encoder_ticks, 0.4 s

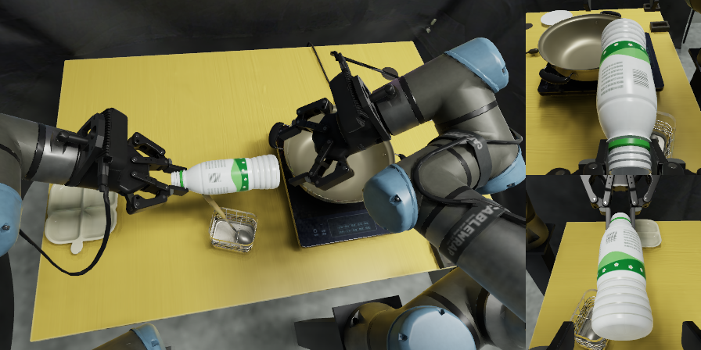R joints -70 -69 -134 -46 135 -62, 330 -123 279, 1 76 -64, 100 0 0, 88. L joints -73 -67 -131 -89 44 114, 329 65 242, 0 -76 -65, -100 1 0, 35. Camera 85 2 762, 41 -15 -90, -17 -98 9
1254,1258,524,1524,3584,1348,88,1219,1287,559,1030,2552,3348,35

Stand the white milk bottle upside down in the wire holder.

1317,1223,484,1656,3559,1429,88,1219,1287,560,1029,2552,3348,0
